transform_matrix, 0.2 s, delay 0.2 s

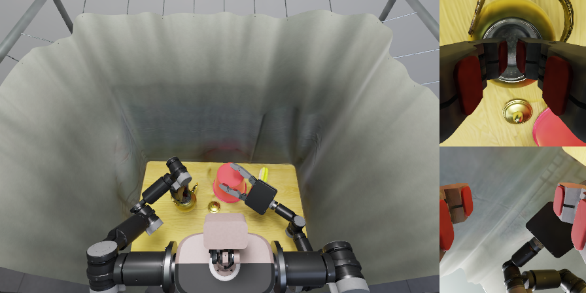R 476 -24 274, 59 81 0, -62 45 -64, 106. L 424 220 88, 0 0 -100, 96 -26 0, 26. Camera -108 10 1445, 55 0 -84, 0 -100 0
right matrix: 0.513 -0.623 0.591 0.476 -0.380 0.452 0.807 -0.024 -0.769 -0.639 -0.005 0.274; gripper: 0.106
left matrix: 0.264 0.965 0.001 0.424 0.965 -0.264 0.004 0.220 0.004 -0.001 -1.000 0.088; gripper: 0.026

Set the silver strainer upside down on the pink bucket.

right matrix: 0.505 -0.627 0.593 0.476 -0.380 0.456 0.805 -0.026 -0.775 -0.632 -0.008 0.271
left matrix: 0.261 0.964 0.051 0.431 0.965 -0.260 -0.023 0.205 -0.009 0.055 -0.998 0.149; gripper: 0.043
